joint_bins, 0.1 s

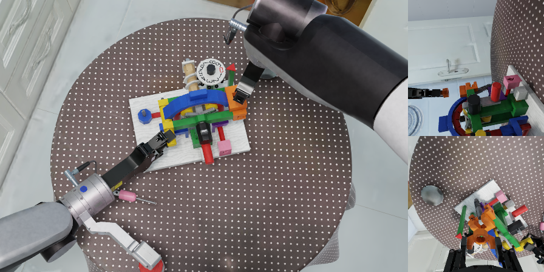R joints 114 13 -127 -66 -104 -55 -46, 512 -54 211, 5 12 -99, -92 39 -1, 43. L joints -35 58 81 -102 41 10 22, 433 79 122, 70 -71 -13, -3 15 -99, 16. Camera 123 -6 1075, 32 2 -95, 6 -100 0

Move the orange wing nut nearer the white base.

118 141 142 120 171 112 187 0 128 128 128 128 128 128 128 0
